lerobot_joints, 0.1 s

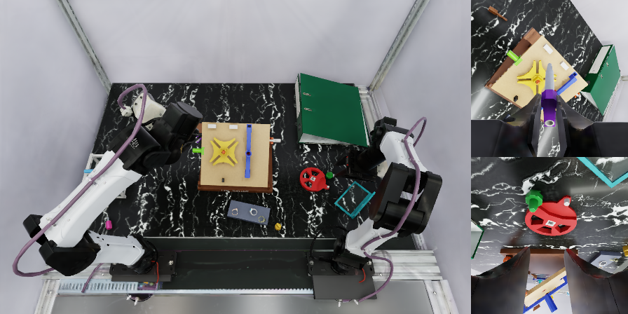R joints -20 93 64 -60 -12 79, 284 -332 100, 10 19 -98, -99 16 -7, 40. L joints -46 74 92 -67 -41 -80, 273 145 347, 82 10 -56, 47 -68 57, 17. Camera -178 10 968, 51 1 -86, 0 -100 -1
{"right_j1.pos": -19.9, "right_j2.pos": 93.1, "right_j3.pos": 64.3, "right_j4.pos": -60.2, "right_j5.pos": -12.2, "right_j6.pos": 78.9, "right_grip.pos": 46, "left_j1.pos": -46.3, "left_j2.pos": 74.1, "left_j3.pos": 91.9, "left_j4.pos": -66.7, "left_j5.pos": -41.0, "left_j6.pos": -80.3, "left_grip.pos": 20}

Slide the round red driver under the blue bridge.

{"right_j1.pos": -21.7, "right_j2.pos": 92.5, "right_j3.pos": 60.0, "right_j4.pos": -57.4, "right_j5.pos": -10.6, "right_j6.pos": 80.1, "right_grip.pos": 46, "left_j1.pos": -46.3, "left_j2.pos": 74.5, "left_j3.pos": 92.4, "left_j4.pos": -66.8, "left_j5.pos": -41.2, "left_j6.pos": -80.1, "left_grip.pos": 0}
